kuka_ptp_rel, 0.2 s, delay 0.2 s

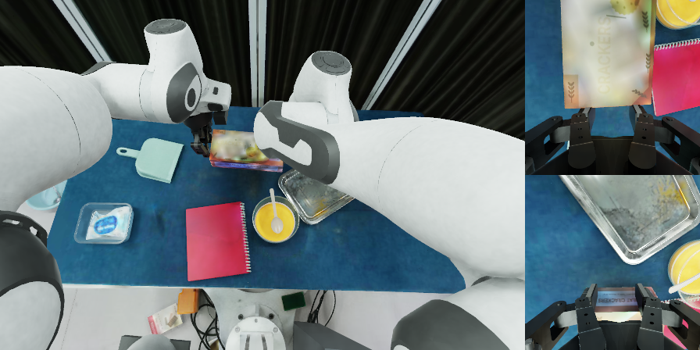R joints 20 18 -1 -119 11 138 54, 555 -44 146, -1 13 -99, -100 -2 1, 45. L joints 8 16 -14 -118 -2 125 38, 543 170 163, -16 -9 -98, -99 -3 16, 41. Camera 192 13 832, 38 0 -92, 8 -100 3

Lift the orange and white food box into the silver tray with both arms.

R: PTP_REL {A1 -3.03, A2 0.38, A3 -0.47, A4 0.79, A5 -0.02, A6 -1.78, A7 -8.32}
R: GRIP(45.6)
L: PTP_REL {A1 -2.81, A2 -0.17, A3 -0.93, A4 -0.82, A5 -1.12, A6 2.23, A7 -7.90}
L: GRIP(40.9)
